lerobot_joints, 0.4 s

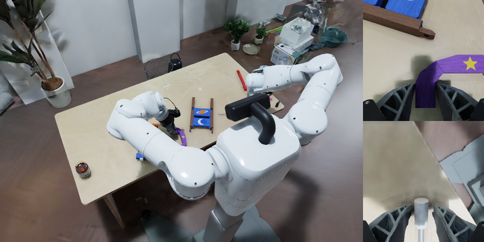R joints 11 -29 -49 -89 -134 -39 -37, 378 -369 18, -2 -4 -100, -87 49 0, 27. L joints -4 -65 42 -73 -54 7 -43, 446 53 33, -7 -39 -92, -98 19 0, 24. Camera -277 364 1099, 56 -27 -78, -43 -90 0
{"right_j1.pos": 10.6, "right_j2.pos": -29.4, "right_j3.pos": -49.0, "right_j4.pos": -88.5, "right_j5.pos": -134.2, "right_j6.pos": -38.9, "right_j7.pos": -36.9, "right_grip.pos": 34, "left_j1.pos": -3.6, "left_j2.pos": -65.5, "left_j3.pos": 42.2, "left_j4.pos": -73.2, "left_j5.pos": -54.4, "left_j6.pos": 7.2, "left_j7.pos": -42.9, "left_grip.pos": 30}

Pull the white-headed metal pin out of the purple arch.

{"right_j1.pos": 10.6, "right_j2.pos": -29.4, "right_j3.pos": -49.0, "right_j4.pos": -88.5, "right_j5.pos": -134.2, "right_j6.pos": -38.9, "right_j7.pos": -36.9, "right_grip.pos": 36, "left_j1.pos": -2.6, "left_j2.pos": -65.9, "left_j3.pos": 42.3, "left_j4.pos": -72.2, "left_j5.pos": -54.1, "left_j6.pos": 6.6, "left_j7.pos": -42.7, "left_grip.pos": 0}
